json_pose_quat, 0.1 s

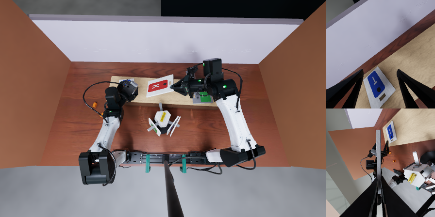R 319 -18 370, 15 89 -42, -25 -38 -89, 7. L 413 216 221, 90 -29 -34, -42 -79 -44, 70. Camera 23 32 896, 34 -1 -94, 1 -100 1
{"right": {"position": [0.319, -0.018, 0.370], "rotation": [0.536, -0.831, 0.145, 0.006], "gripper": 0.007}, "left": {"position": [0.413, 0.216, 0.221], "rotation": [0.052, -0.754, 0.320, -0.572], "gripper": 0.070}}

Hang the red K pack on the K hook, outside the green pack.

{"right": {"position": [0.306, 0.008, 0.353], "rotation": [0.489, -0.866, 0.105, -0.008], "gripper": 0.000}, "left": {"position": [0.437, 0.229, 0.207], "rotation": [0.045, -0.809, 0.254, -0.528]}}
